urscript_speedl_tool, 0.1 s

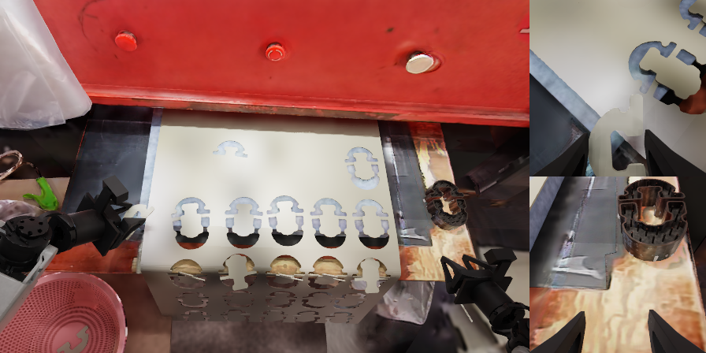R 481 722 163, -9 58 81, 100 6 7, 49. L -223 672 236, 50 72 48, 69 1 -73, 44. Camera 769, 6 89 44, 100 -7 0

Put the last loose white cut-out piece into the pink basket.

speedl(in_tool([0.000, 0.000, 0.000, 0.00, 0.00, 0.00]), a=5) # right
rq_move(112) # right
speedl(in_tool([-0.058, -0.009, -0.061, -0.01, -0.04, -0.01]), a=5) # left
rq_move(147) # left
